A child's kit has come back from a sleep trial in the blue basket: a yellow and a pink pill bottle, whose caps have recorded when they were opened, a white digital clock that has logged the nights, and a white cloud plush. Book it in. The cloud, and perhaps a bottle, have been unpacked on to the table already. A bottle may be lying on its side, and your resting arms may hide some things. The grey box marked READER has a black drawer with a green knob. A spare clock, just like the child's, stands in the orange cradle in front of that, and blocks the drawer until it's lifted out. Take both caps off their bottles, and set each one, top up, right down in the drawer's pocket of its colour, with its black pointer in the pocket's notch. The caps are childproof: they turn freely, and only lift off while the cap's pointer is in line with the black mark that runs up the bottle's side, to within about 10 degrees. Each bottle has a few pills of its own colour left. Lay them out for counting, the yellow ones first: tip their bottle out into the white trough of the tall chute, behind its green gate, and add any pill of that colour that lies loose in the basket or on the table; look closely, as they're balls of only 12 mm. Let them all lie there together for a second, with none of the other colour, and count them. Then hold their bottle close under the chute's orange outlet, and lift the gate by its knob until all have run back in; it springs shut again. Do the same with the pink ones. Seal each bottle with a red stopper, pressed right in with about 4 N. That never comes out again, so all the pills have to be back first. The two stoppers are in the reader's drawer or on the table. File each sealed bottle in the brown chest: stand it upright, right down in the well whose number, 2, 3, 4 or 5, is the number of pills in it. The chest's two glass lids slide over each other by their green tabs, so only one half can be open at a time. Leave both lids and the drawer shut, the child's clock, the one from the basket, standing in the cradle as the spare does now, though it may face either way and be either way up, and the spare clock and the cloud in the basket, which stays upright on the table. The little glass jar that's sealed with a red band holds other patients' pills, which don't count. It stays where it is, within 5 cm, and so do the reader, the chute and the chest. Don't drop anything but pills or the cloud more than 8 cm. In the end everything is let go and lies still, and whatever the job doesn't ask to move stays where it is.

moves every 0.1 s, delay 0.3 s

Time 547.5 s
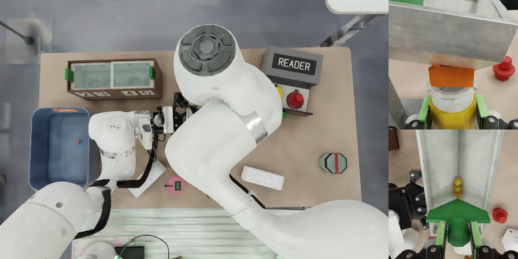C586 R505654274500600499600500497025e578599181 L508694269596528507507499400047e420596179

hold
hold
hold
hold
hold
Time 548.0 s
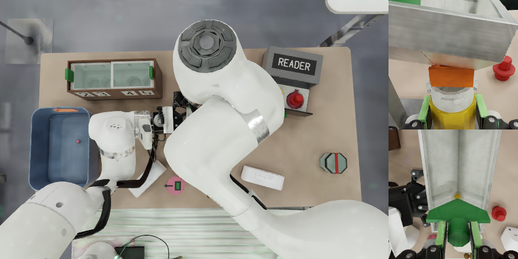C586 R505653274500600499600500497025e577600181 L508694269596528507507499400047e420596179

hold
hold
hold
hold
hold
